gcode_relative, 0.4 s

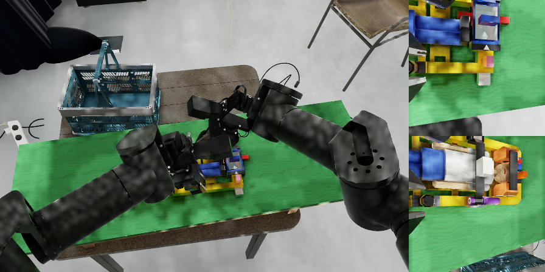R 590 -32 185, 3 57 -82, 100 -5 0, 27. L 486 -8 188, -1 -34 -94, -100 5 -1, 26. Camera 143 37 937, 54 -9 -84, -17 -99 0

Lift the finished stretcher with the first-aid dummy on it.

T1 G91 G1 X0.5 Y4.4 Z-5.5 A-0.1 B0.1 C0.1 S0.0
T2 G91 G1 X-0.2 Y-2.6 Z-7.1 A0.1 B0.3 C0.2 S0.0
